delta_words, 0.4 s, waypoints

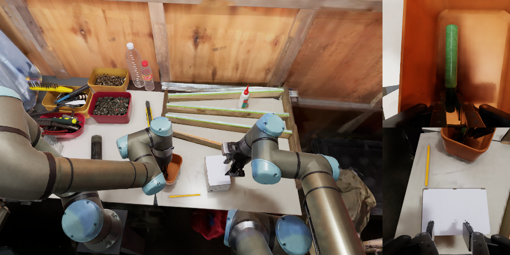R 150 862 351, -28 96 -3, -9 0 100, 44. L -114 983 374, -4 98 -18, 25 18 95, 17. Camera 1007, 1 85 53, 100 -1 0

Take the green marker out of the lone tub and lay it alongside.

R right 24 up 1 away 13 tipleft 2 open 1 L right 1 up 1 close 17
